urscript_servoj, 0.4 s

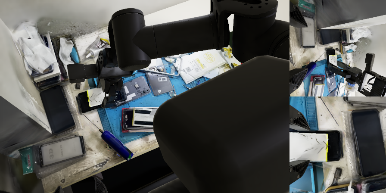R joints -68 -9 88 -81 -49 64 16, 425 104 26, 5 30 -95, 99 -15 0, 62. L joints 93 6 11 -150 7 -7 -9, 163 236 170, 85 -14 -50, -17 -99 0, 85. Camera 64 102 862, 33 -14 -93, -39 -92 0
servoj([-1.1953, -0.1609, 1.5441, -1.4218, -0.8634, 1.1139, 0.2868]) # right
rq_move(108) # right
servoj([1.6181, 0.0971, 0.1980, -2.6158, 0.1172, -0.1198, -0.1600]) # left
rq_move(54) # left

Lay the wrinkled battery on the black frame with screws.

servoj([-1.1900, -0.1565, 1.5544, -1.4151, -0.8553, 1.1017, 0.2901]) # right
rq_move(78) # right
